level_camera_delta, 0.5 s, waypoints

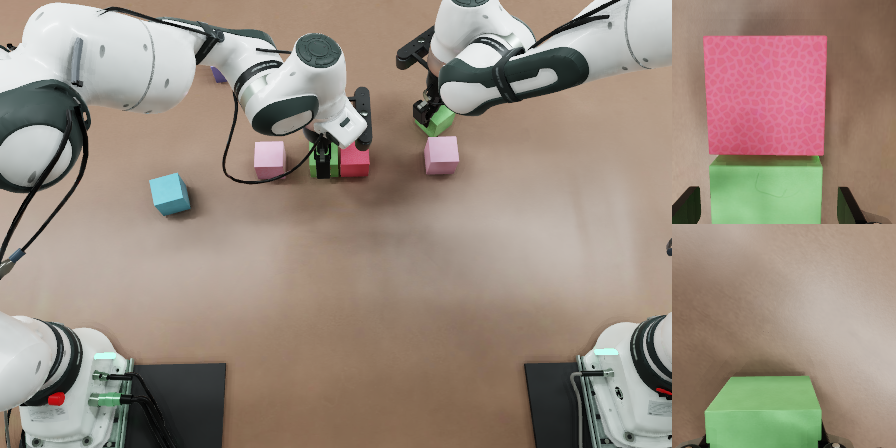R 210 996 630, 0 100 -1, 77 0 63, 59. L -38 991 524, -1 100 0, 2 0 -100, 89. Camera 1029, -1 94 35, 100 1 0

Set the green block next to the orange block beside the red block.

R500428498500497500459 L472422530499498500501
